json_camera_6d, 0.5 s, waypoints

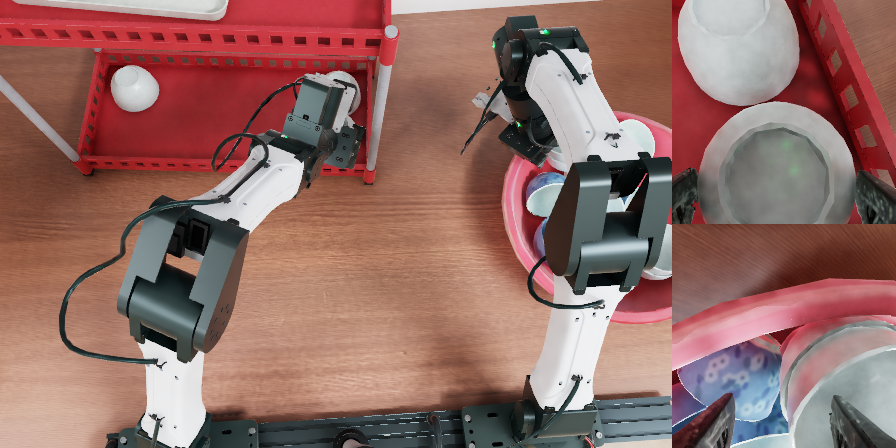R 334 -117 880, 47 36 81, 67 -74 -6, 45. L -5 -155 931, 23 -30 92, 94 32 -13, 71. Camera 899, 0 -33 -95
{"right": {"position": [0.334, -0.117, 0.880], "rotation": [-0.574, -0.574, 0.584, 0.674, -0.736, -0.061], "gripper": 0.045}, "left": {"position": [-0.005, -0.155, 0.931], "rotation": [0.258, -0.898, -0.357, 0.937, 0.322, -0.133], "gripper": 0.071}}

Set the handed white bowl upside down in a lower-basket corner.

{"right": {"position": [0.337, -0.115, 0.875], "rotation": [-0.570, -0.585, 0.576, 0.677, -0.732, -0.073], "gripper": 0.046}, "left": {"position": [-0.007, -0.147, 0.939], "rotation": [0.264, -0.903, -0.338, 0.938, 0.322, -0.130], "gripper": 0.031}}
